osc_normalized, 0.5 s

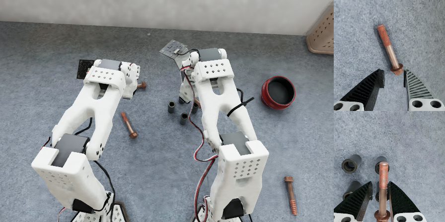R 267 -68 59, 13 1 -99, 74 -66 9, 9. L 293 76 55, 39 -5 -92, 91 -11 40, 19. Camera 42 -2 451, 41 -1 -91, 3 -100 2

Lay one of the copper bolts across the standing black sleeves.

[0.000, 0.000, 0.000, 0.000, 0.000, 0.000, 1.00, 0.033, 0.074, -0.034, -0.062, 0.156, 0.275, 0.69]
